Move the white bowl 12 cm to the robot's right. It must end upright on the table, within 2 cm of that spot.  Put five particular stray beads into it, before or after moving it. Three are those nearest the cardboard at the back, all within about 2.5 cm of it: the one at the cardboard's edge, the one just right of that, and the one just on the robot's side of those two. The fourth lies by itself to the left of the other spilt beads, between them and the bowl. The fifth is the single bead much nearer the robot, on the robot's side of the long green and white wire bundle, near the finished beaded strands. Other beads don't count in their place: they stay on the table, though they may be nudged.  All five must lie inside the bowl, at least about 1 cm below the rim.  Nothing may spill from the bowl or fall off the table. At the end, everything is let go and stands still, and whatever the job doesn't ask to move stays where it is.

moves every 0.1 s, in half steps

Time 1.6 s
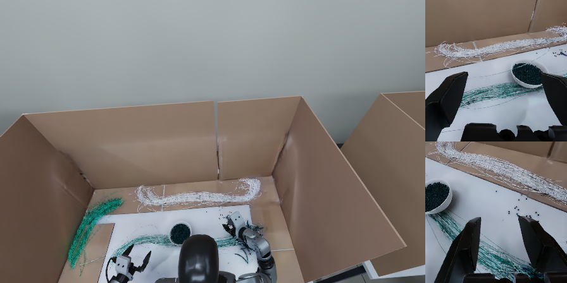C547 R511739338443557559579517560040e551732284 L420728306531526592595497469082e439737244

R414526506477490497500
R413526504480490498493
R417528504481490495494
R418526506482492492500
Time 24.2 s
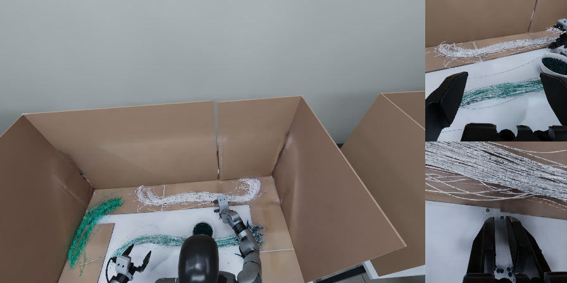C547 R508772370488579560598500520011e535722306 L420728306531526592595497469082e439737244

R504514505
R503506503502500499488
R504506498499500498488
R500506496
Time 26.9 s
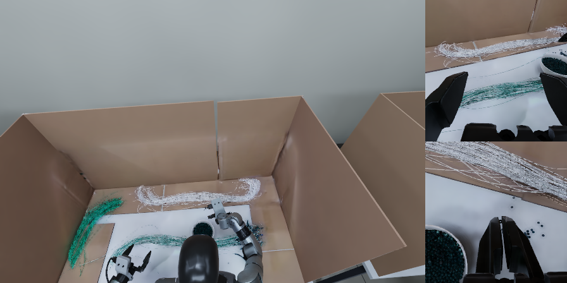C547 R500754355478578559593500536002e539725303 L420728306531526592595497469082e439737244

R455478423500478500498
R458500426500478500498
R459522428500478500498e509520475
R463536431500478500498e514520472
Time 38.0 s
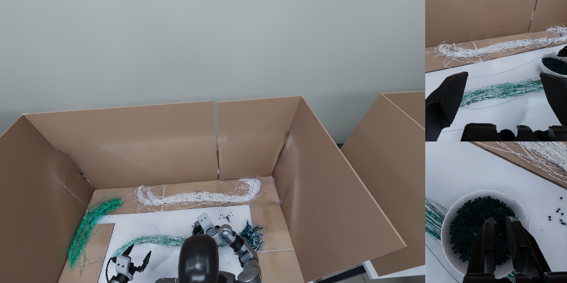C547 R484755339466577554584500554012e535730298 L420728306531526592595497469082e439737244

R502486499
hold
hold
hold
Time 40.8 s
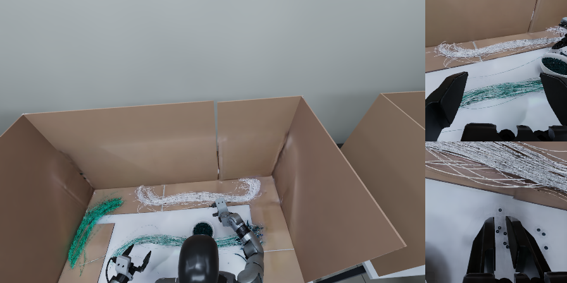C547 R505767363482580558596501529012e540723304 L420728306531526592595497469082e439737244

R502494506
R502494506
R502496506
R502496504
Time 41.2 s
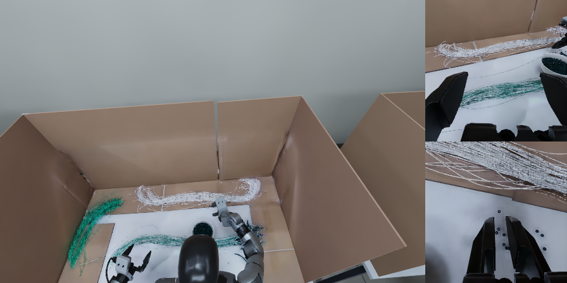C547 R506767364482579559596500529012e540723304 L420728306531526592595497469082e439737244

hold
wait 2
R499516507
R495530515
R498536516
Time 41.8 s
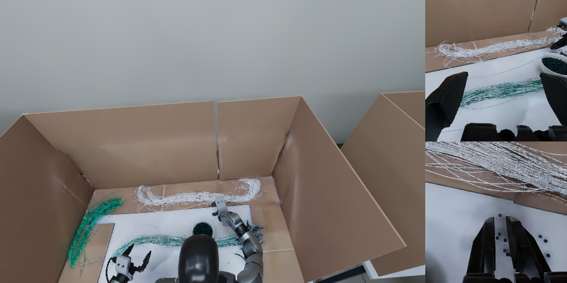C547 R505769365482579559596500529012e538723305 L420728306531526592595497469082e439737244

R500532511
R500522506
R500514504
R499508503500502500488
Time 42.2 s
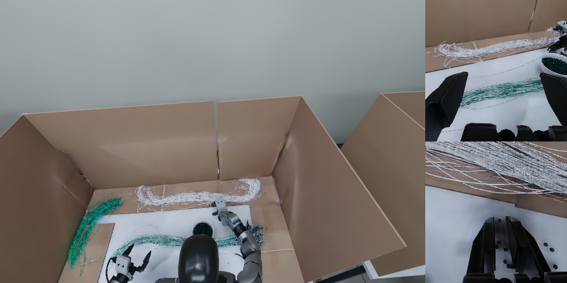C547 R505772367482578560596500529007e537723305 L420728306531526592595497469082e439737244

R499508498498502501488
R500508494
R500508494
R500506494
R500494494
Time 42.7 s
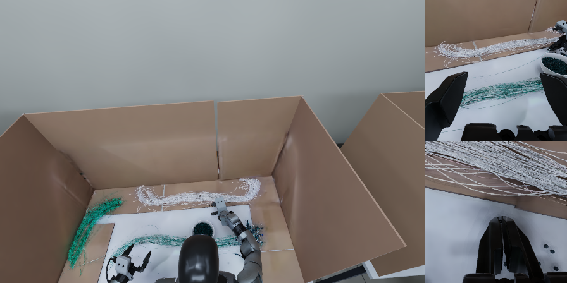C547 R505772367483578560596500528002e536722305 L420728306531526592595497469082e439737244

R500482494
R498462496
R498444501
R496456502
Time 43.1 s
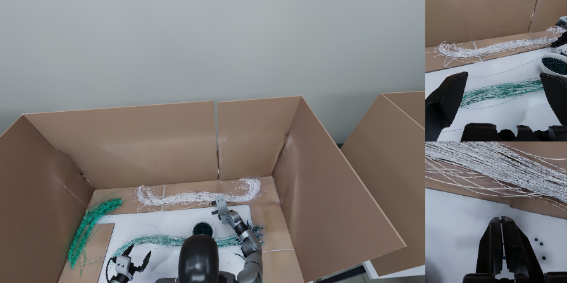C547 R506767366483579559596499528002e538721306 L420728306531526592595497469082e439737244

R494476500
R494492502
R497492503
R497492503
R497494503
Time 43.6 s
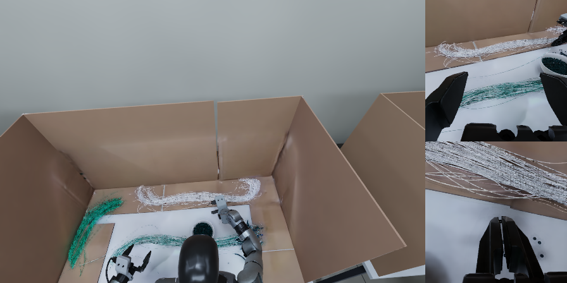C547 R505765366483579559596500528002e538721306 L420728306531526592595497469082e439737244

R497494503
R499496503
hold
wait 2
R491488484502492499499
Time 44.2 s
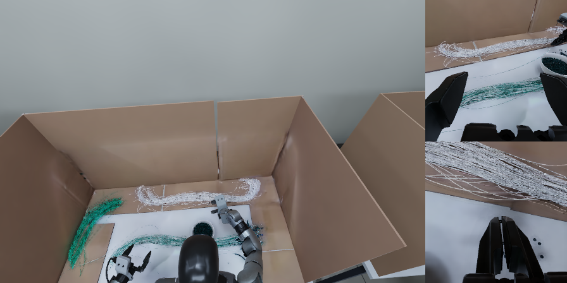C547 R505764367482579559596500529002e538721306 L420728306531526592595497469082e439737244

R481478469502482499499
R470468448501472502499
R462464436501466502499
R457464427501462502499
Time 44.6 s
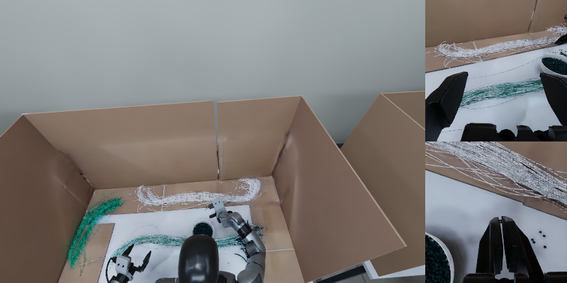C547 R500758359472577557590500544002e542721304 L420728306531526592595497469082e439737244

R454466426501460502499
R472480449498474501499
R471494447498476501499
R468504438498474501499
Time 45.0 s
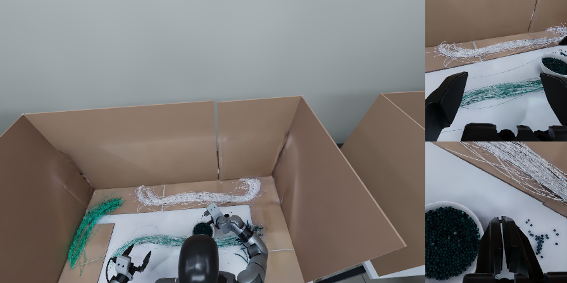C547 R494754349462576552581500559002e544722303 L420728306531526592595497469082e439737244

R470506443501476502499
R469520441500474500499
R471532441500472500499
R477530455500476500499
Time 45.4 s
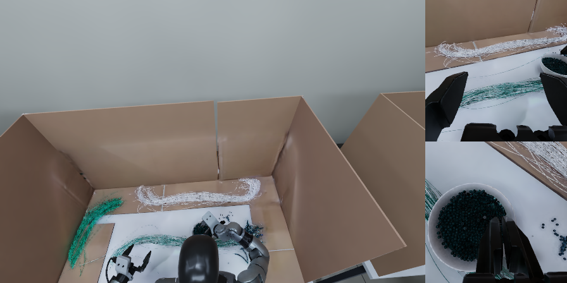C547 R488756339453575545570501572002e545724300 L420728306531526592595497469082e439737244

R480528463502480499499
R482530466500482500499
R488526470500486500499
R496516484500494500499
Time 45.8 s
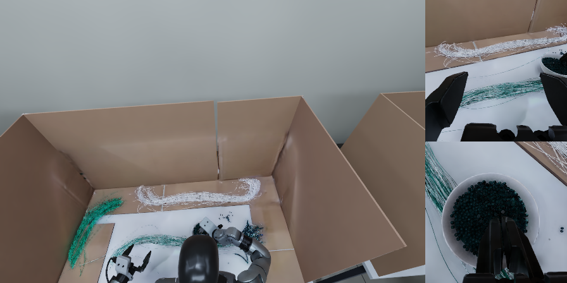C547 R485760334448575541562501578002e546725299 L420728306531526592595497469082e439737244

R499510492
R502508495499500498514
R503508497499500498511
R503508497497500499506
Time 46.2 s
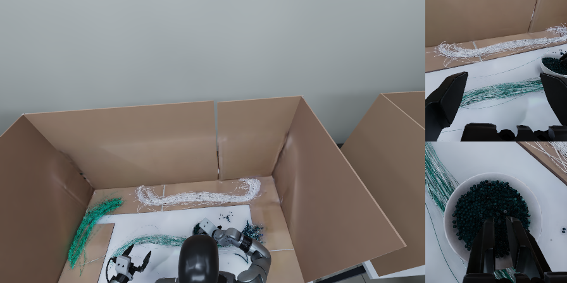C547 R485760334447575541562500579012e546725299 L420728306531526592595497469082e439737244

R503508497
R501508497
R502506499
R502494499
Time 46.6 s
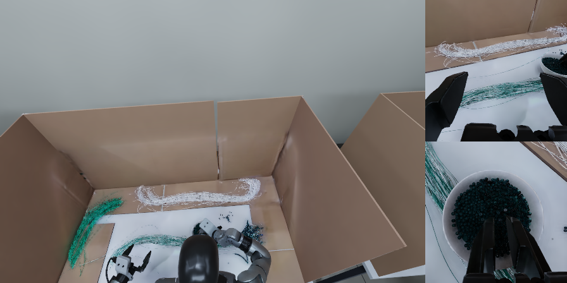C547 R485761334448575541562500578012e546725298 L420728306531526592595497469082e439737244

R502482499
R504464494
R504452488
R502464488
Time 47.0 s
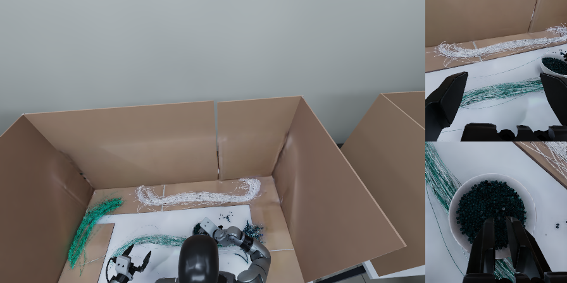C547 R486756333449576541562500578012e546724299 L420728306531526592595497469082e439737244

R500480494
R499492498
R497494499
R498494501
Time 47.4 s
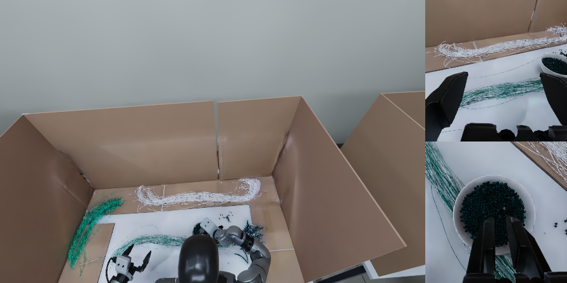C547 R486754332448575540562501578012e546724299 L420728306531526592595497469082e439737244

R498496501
hold
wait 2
R516500482500494500500
R534500466500490500500
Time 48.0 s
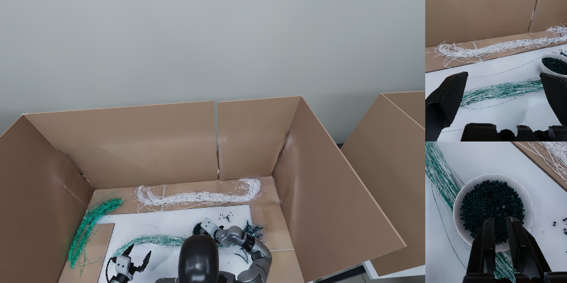C547 R488754331448576540561500579012e549723298 L420728306531526592595497469082e439737244

R546500450500484500500
R548496443500480500500
R543494452502482499500
R542494450503482501500
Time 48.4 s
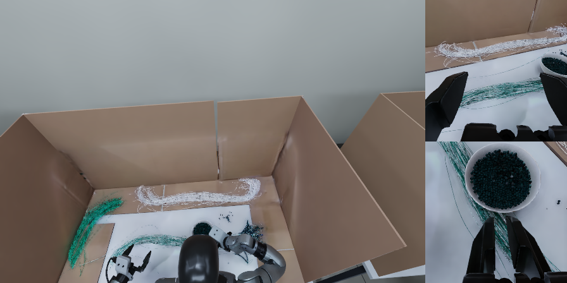C547 R498754321445577532552501585012e560719291 L420728306531526592595497469082e439737244

R546496448503482501500
R545494451503482501500
R541496453503478501500
R545502451503474501500
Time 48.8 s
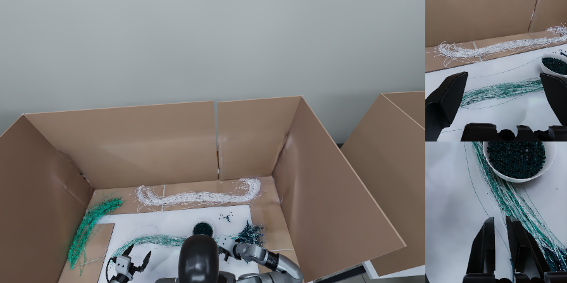C547 R507755311443578525543503590012e569710280 L420728306531526592595497469082e439737244

R540504460504476500500
R528512469506480504500
R522522476506484504500
R526532478504486500500
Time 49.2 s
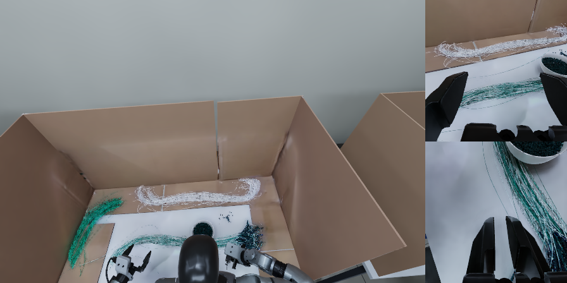C547 R513758305439577520533502594012e573702271 L420728306531526592595497469082e439737244

R524530479504488498500
R518524482501492497500e502484495
R515524483498494496500e502492499
R511524485497494497500
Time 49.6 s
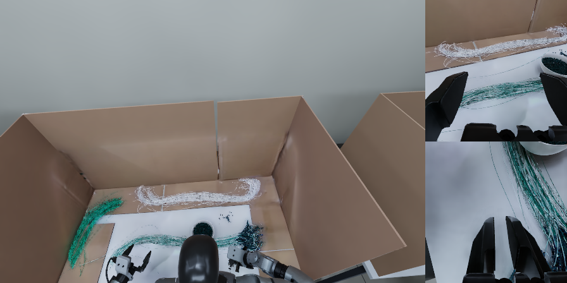C547 R516761303439577518528500596012e574700270 L420728306531526592595497469082e439737244

R511526485
R511522485497496497500
R511522485497496497500
R510522483497496497500
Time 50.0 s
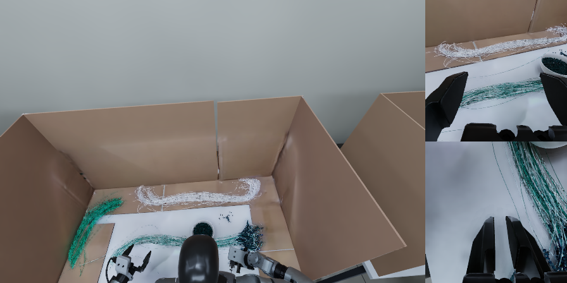C547 R517764302439577517526500597012e573701269 L420728306531526592595497469082e439737244

R510522483497496499500
R508518484
R507514486
R505510487
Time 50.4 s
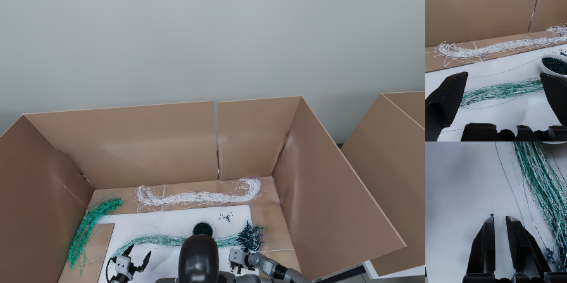C547 R517765302438577517525499597012e573702269 L420728306531526592595497469082e439737244

R504510488
R504508488
R505508487495498498500
R505506491
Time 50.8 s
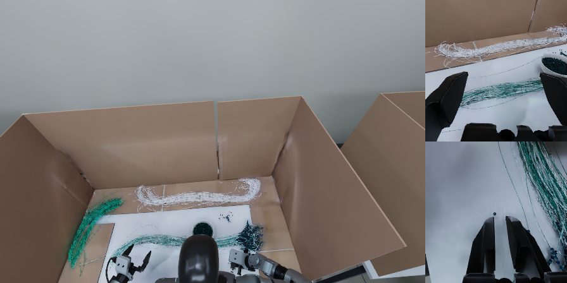C547 R517766301438577515524500597012e573702269 L420728306531526592595497469082e439737244

R504504494
hold
hold
hold
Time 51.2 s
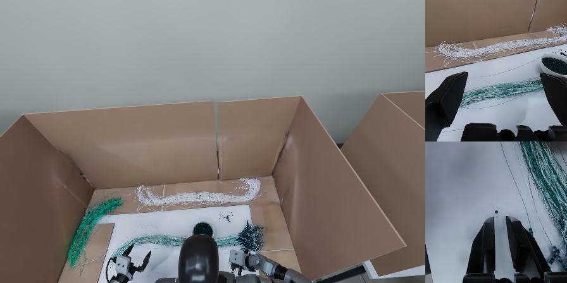C547 R518766300439578514524501597012e573703269 L420728306531526592595497469082e439737244

hold
R491516499
R480530500
R484536498
R492532497
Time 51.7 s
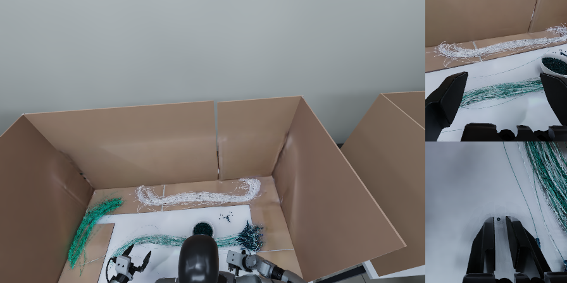C547 R515771300438577515524501597012e572708269 L420728306531526592595497469082e439737244

R497522499
R498514501
R499508498499500498488
R503508497498502496488
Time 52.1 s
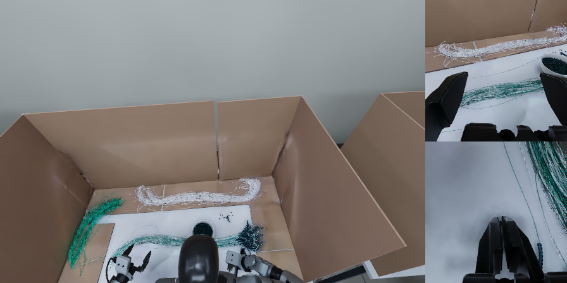C547 R514772301438577515523500597002e571710269 L420728306531526592595497469082e439737244

R504508494
R504506494
R504506494
R502506495
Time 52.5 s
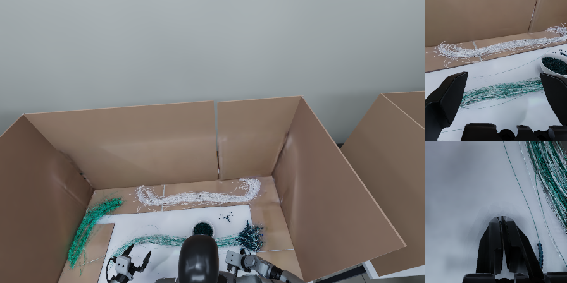C547 R514772301438577516524499597002e572710269 L420728306531526592595497469082e439737244

R502494495
R504480494
R503460497
R494442502
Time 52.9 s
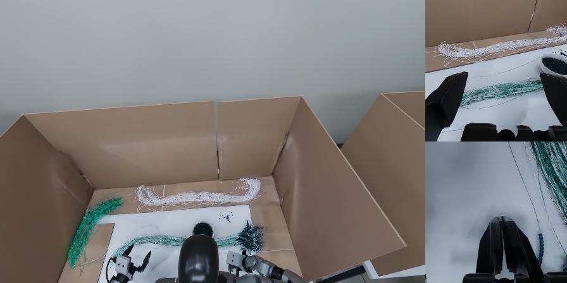C547 R516769299441580513524501597002e572707269 L420728306531526592595497469082e439737244

R488452507502500506499
R489472505502500506499
R492488506
R494490507
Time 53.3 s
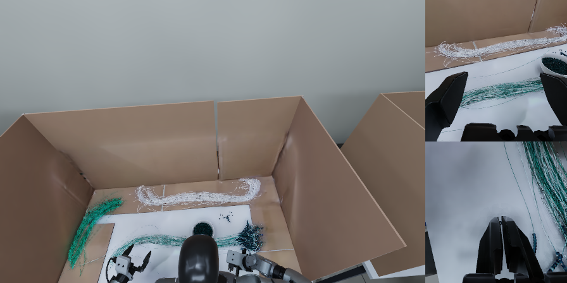C547 R515766299441579513524502597002e573703269 L420728306531526592595497469082e439737244

R492490508
R492492506
R493494505
R495496504
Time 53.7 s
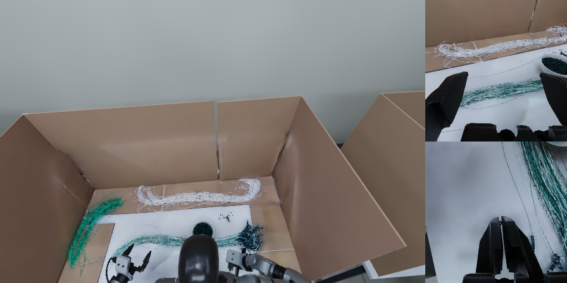C547 R515765300440579514524501597002e573703269 L420728306531526592595497469082e439737244

R496496502
hold
hold
hold
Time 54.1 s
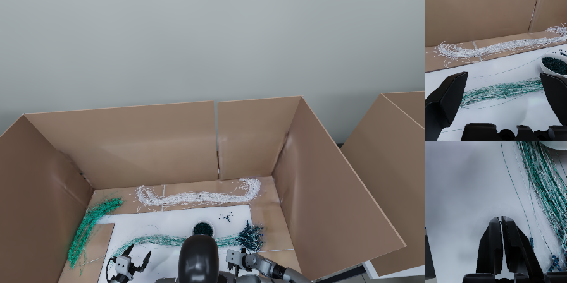C547 R514764300439578514524501597002e573703270 L420728306531526592595497469082e439737244

hold
R488474514500504500499
R477448527501508502499
R462446540499510503499
R456460544496512502499
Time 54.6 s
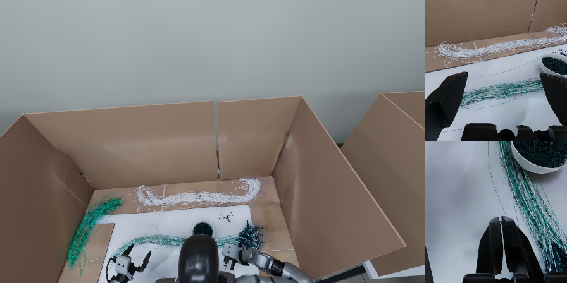C547 R509756307438576519528499596002e572705274 L420728306531526592595497469082e439737244

R455472547496514500499
R477490523494510496499
R478504526494510496499
R469506545497512497499
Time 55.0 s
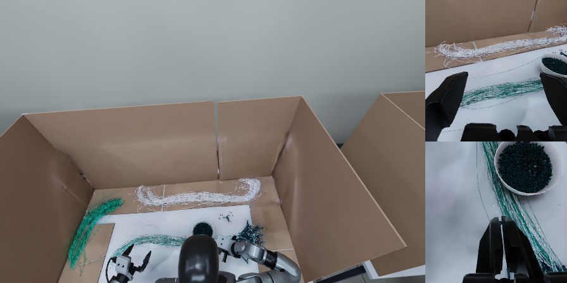C547 R501753314438575522533500594002e567713284 L420728306531526592595497469082e439737244

R453504559497512499499
R476512536496510495499
R477516538497512497499
R473516544499512498499
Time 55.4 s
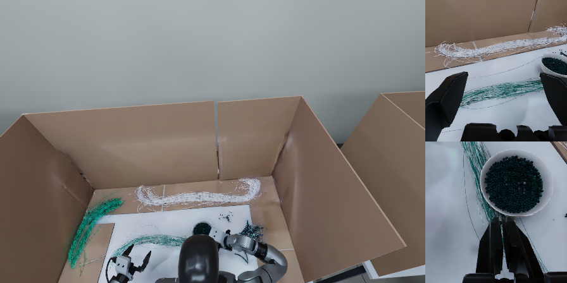C547 R494754321439575524538502592002e559719292 L420728306531526592595497469082e439737244

R464510548500512500499
R475512543501512497499
R484508535503510497499
R492514527503508497499
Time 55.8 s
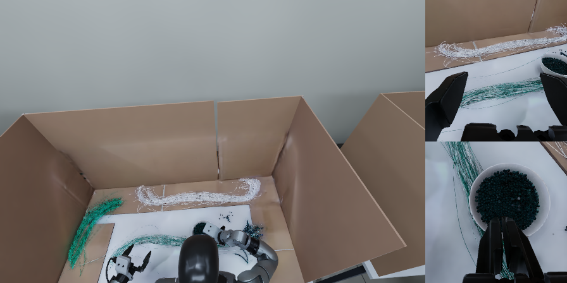C547 R488756326440575527543503590002e552722297 L420728306531526592595497469082e439737244

R494518522504506498499
R493516520
R494512516
R493510514
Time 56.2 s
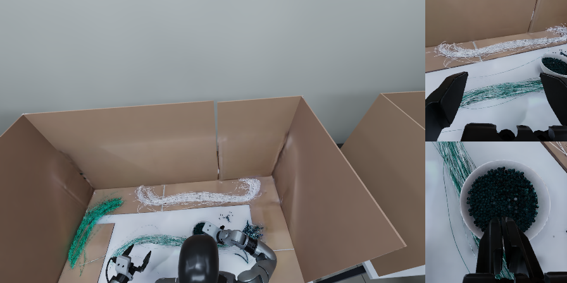C547 R488759328441575529545502589002e551723297 L420728306531526592595497469082e439737244

R493510514503502501499
R493510514
R493508514
R496506510
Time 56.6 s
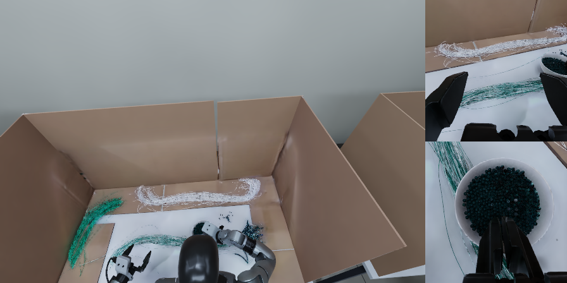C547 R487761329441575529546502589002e550724297 L420728306531526592595497469082e439737244

R497500508
R497496508
R496496506
R496496506
R499496507
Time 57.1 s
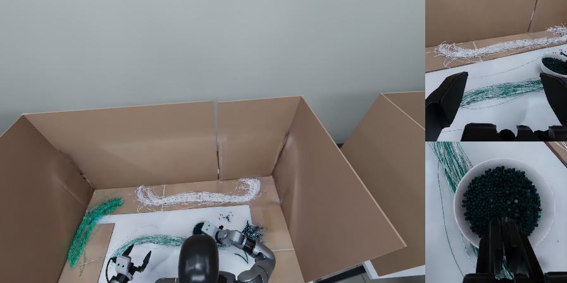C547 R486761330441575529546502589002e550724297 L420728306531526592595497469082e439737244

R499496507
R500496504
hold
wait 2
R500498500500502500514
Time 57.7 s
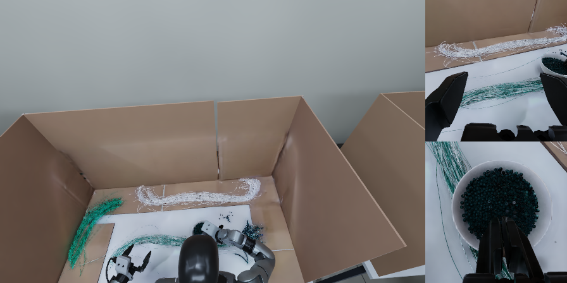C547 R486761330441575530546501589003e550724297 L420728306531526592595497469082e439737244

R500498500500502500511
R498498501500500500506
hold
hold
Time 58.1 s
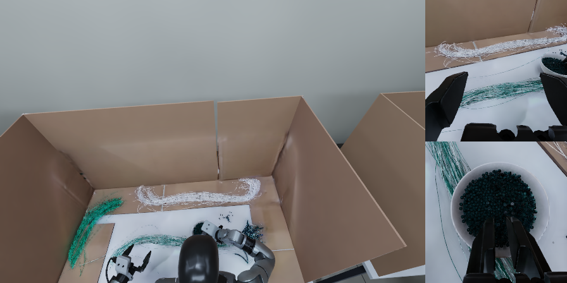C547 R486761331441575531546500589012e550724297 L420728306531526592595497469082e439737244

hold
R504478498
R506454498
R519424494500500500524
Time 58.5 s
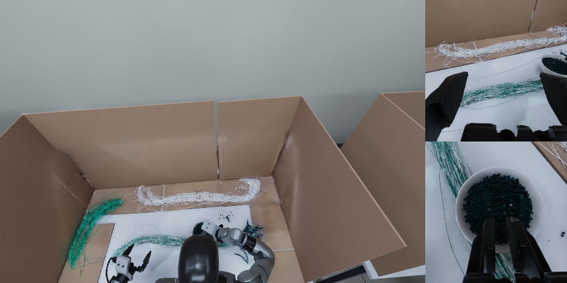C547 R487756331441575530546500589017e550722299 L420728306531526592595497469082e439737244

R533412491500500500524
R537424489498500501527
R533438491498500501516
R521464493498500501508e524468505
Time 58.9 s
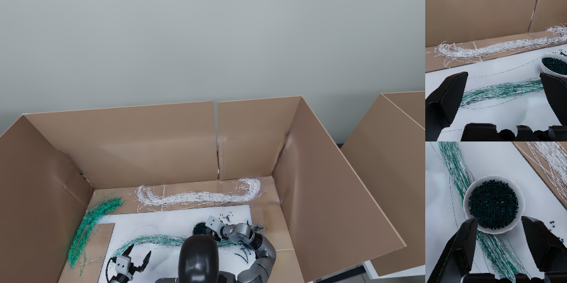C547 R493744330442575530547500588049e552719300 L420728306531526592595497469082e439737244

R509482496e520474502
R500496496
R494502496
hold
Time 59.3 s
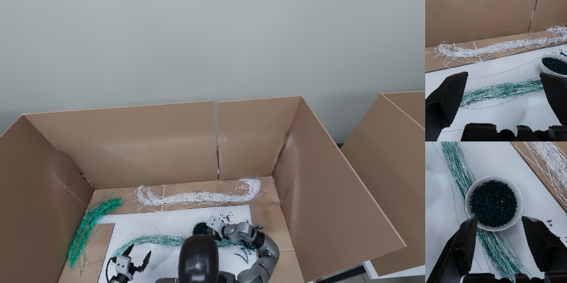C547 R493742329441575530546501589049e554716301 L420728306531526592595497469082e439737244

hold
hold
hold
hold
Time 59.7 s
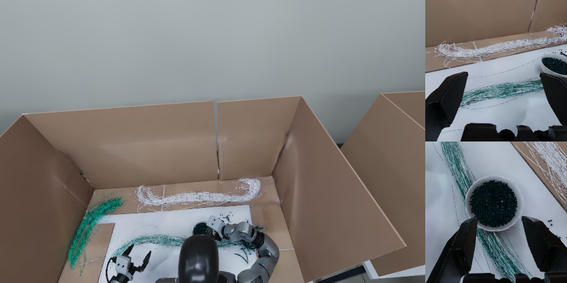C547 R493742329441575530546501589049e554716301 L420728306531526592595497469082e439737244

hold
hold
hold
hold
